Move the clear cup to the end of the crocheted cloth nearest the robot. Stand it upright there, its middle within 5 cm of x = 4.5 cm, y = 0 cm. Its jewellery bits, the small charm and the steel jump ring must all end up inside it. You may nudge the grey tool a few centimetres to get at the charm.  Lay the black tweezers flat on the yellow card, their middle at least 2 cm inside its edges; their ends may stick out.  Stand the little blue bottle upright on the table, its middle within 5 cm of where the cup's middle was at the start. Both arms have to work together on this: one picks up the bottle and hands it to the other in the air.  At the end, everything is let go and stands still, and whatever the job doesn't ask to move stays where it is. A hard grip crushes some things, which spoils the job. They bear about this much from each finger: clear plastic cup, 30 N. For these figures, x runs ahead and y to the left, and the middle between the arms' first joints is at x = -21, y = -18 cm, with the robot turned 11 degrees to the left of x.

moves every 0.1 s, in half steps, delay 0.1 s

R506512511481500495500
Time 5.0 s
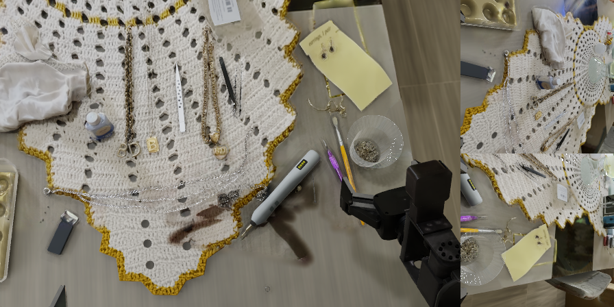C575 R553697293480559578597501525107e581691185 L422698253515559579599498483107e441667131

R519520520465498492500
R519502532475500490500e612478639
R529514531458502487500e638448662
R538520537442502484500e665406695
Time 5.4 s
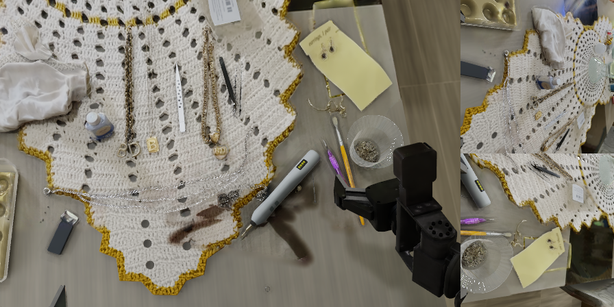C575 R551702295481570569596500527107e589690200 L422698253515559579599498483107e441667131

R549524545425504479500e676366722
R569532549411506474500e662334737
R590542552400510466500e629312740
R610548556396514457500e586300730
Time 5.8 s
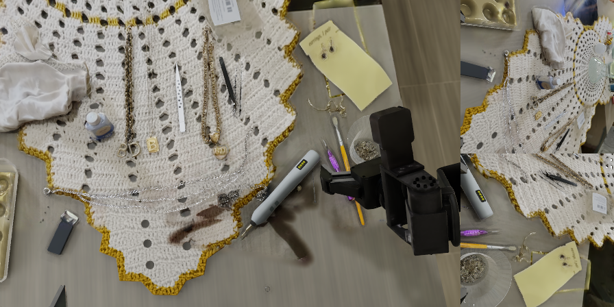C575 R546705300477586545594506535107e603677224 L422698253515559579599498483107e441667131

R618542559406516455500e538312702
R609530560422516458500e491338669
R581512547454514472500e482396602
R549498531481510482500e487446549
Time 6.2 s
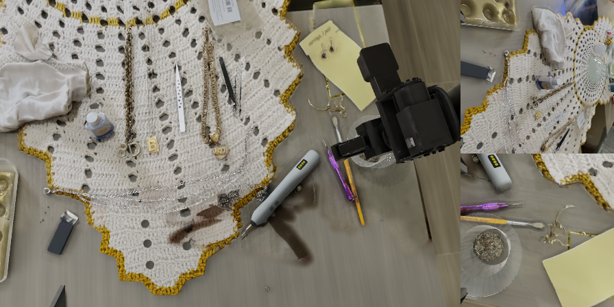C575 R559712307497600501596503528107e609656250 L422698253515559579599498483107e441667131

R518494513497504493500
hold
hold
hold
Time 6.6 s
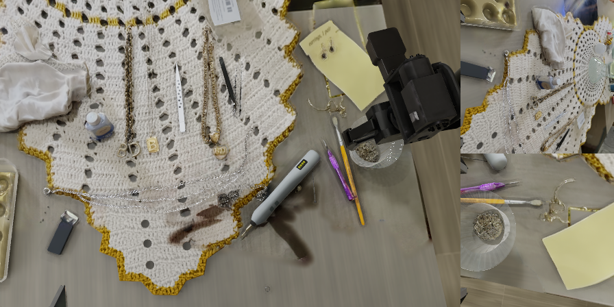C575 R561711309500600499597500526107e607652254 L422698253515559579599498483107e441667131

R500520500
R500540500
R499546496
R499540496e502494502
R498536498e505486505
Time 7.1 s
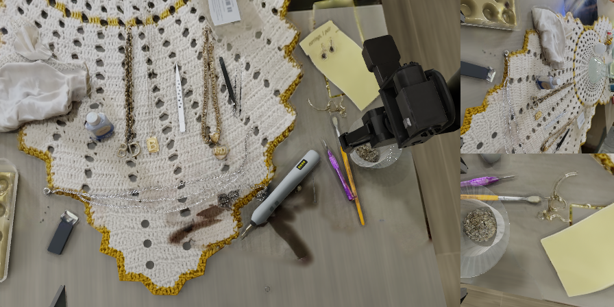C575 R560720308499600499597501526107e606654254 L422698253515559579599498483107e441667131

R508530501
R502518500500500500494
R500508498498500500494
R500502498500500500488
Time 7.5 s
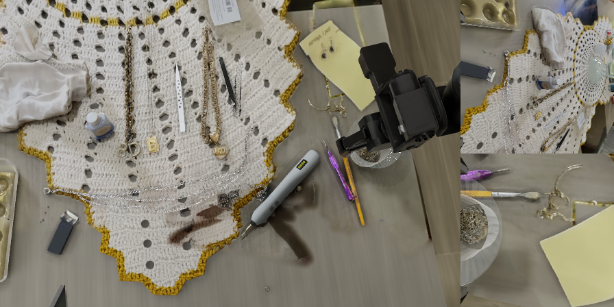C575 R561723309500600499597500526102e606653254 L422698253515559579599498483107e441667131

R500500500500498500488
R500500500500500500488
R502500500500500500494
R500500500500500500494
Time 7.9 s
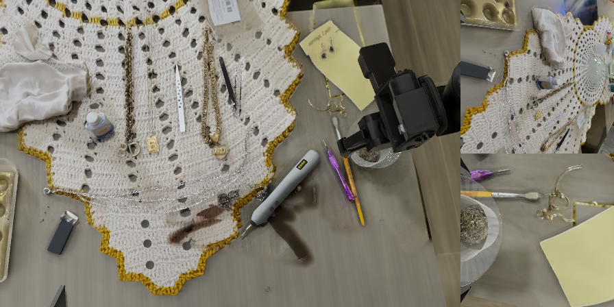C575 R561723309500600499597500526099e606652254 L422698253515559579599498483107e441667131

R493476495500500500494
R487452492500500500504
R485442493e521454510
R487446496e520448512
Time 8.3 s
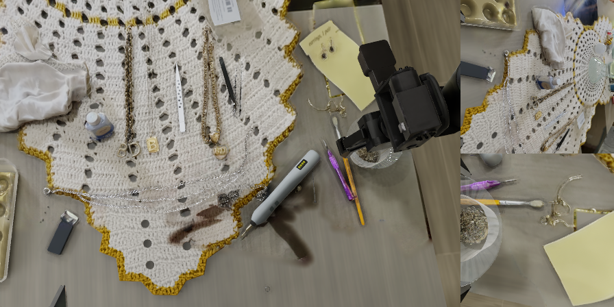C575 R559716307499600499597501525099e608650255 L422698253515559579599498483107e441667131

R494466499
R498488502
hold
hold
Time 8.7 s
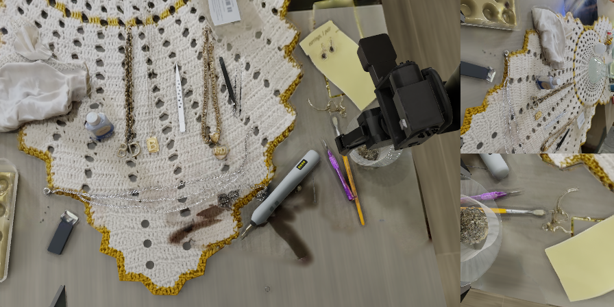C575 R558712307500600499597500526099e610645256 L422698253515559579599498483107e441667131

hold
R477498490500498500500
R453498478
R418498457500494500500
R398500446498490500500e478496519
